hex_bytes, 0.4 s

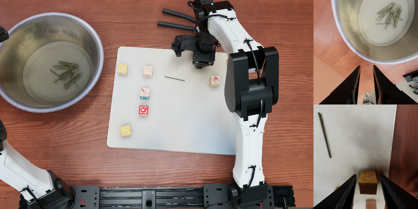R 159 833 431, 1 100 -3, 12 3 99, 50. L -453 661 329, -5 99 9, 77 10 -63, 27. Camera 856, 1 95 31, 100 -1 0

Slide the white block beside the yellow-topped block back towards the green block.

80680F8007F77FA7FF95E800800800800800800BB2
